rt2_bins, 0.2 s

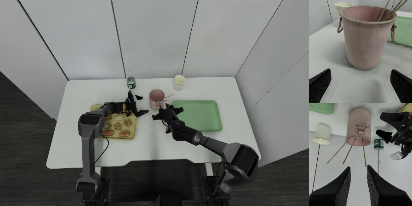R 358 -41 216, 82 21 -54, -28 96 -6, 26. L 472 70 42, 31 -86 -41, -94 -35 2, 100. Camera -96 30 1034, 50 -2 -86, -2 -100 2

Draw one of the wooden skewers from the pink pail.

0 131 132 127 122 127 132 189 128 128 128 128 128 128 0
